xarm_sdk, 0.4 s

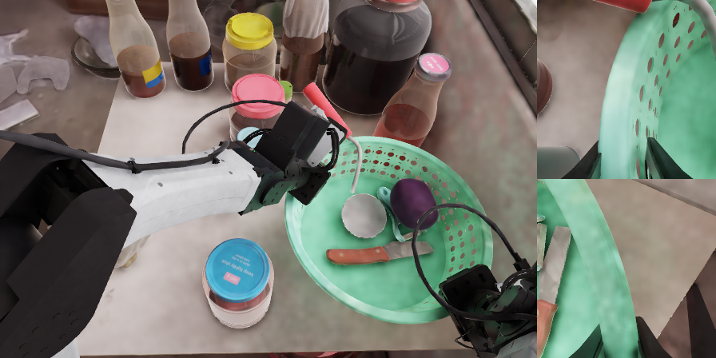R 144 -315 175, 42 -12 -90, -83 -44 -33, 16. L 376 -113 183, 56 -42 -71, -67 -74 -9, 25. Camera -1 -13 718, 55 -4 -83, -2 -100 4
right.set_servo_cartesian([144.2, -315.3, 174.5, -159.7, -16.9, -68.0])
right.set_gripper_position(140)
left.set_servo_cartesian([376.2, -112.8, 182.6, -172.7, -44.0, -47.1])
left.set_gripper_position(216)

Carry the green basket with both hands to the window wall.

right.set_servo_cartesian([160.1, -318.8, 127.7, -155.8, -19.8, -66.1])
right.set_gripper_position(0)
left.set_servo_cartesian([389.6, -103.7, 120.0, -172.8, -44.4, -43.5])
left.set_gripper_position(0)
